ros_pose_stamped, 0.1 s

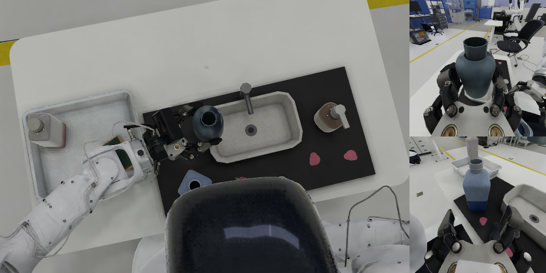R 186 -32 110, 56 79 -24, 82 -58 0, 109. L 351 -21 260, 30 -95 -6, -95 -30 0, 73. Camera 160 20 1348, 15 -2 -99, -16 -99 0
right_pose: {position: {x: 0.1864, y: -0.0316, z: 0.1104}, orientation: {x: -0.697, y: -0.363, z: -0.549, w: 0.284}}
right_gripper: {position: 0.1087}
left_pose: {position: {x: 0.3512, y: -0.0211, z: 0.2603}, orientation: {x: 0.587, y: -0.430, z: 0.553, w: 0.407}}
left_gripper: {position: 0.0728}

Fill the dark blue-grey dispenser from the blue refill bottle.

right_pose: {position: {x: 0.1864, y: -0.0256, z: 0.1123}, orientation: {x: -0.685, y: -0.347, z: -0.570, w: 0.291}}
right_gripper: {position: 0.1091}
left_pose: {position: {x: 0.3512, y: -0.0212, z: 0.2604}, orientation: {x: 0.586, y: -0.430, z: 0.553, w: 0.407}}
left_gripper: {position: 0.0326}
